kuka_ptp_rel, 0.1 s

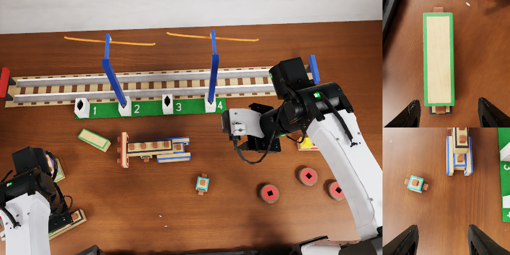R joints 13 87 81 -73 -31 -77, 273 -96 212, 3 55 -84, 100 3 6, 44. L joints 24 66 43 -67 -15 -94, 132 355 97, -10 23 -97, 89 46 2, 50. Camera 29 22 899, 37 -1 -93, -4 -100 0

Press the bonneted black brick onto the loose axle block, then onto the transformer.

R: GRIP(44.3)
L: PTP_REL {A1 0.55, A2 0.71, A3 -1.46, A4 2.29, A5 -0.07, A6 0.60}
L: GRIP(51.0)
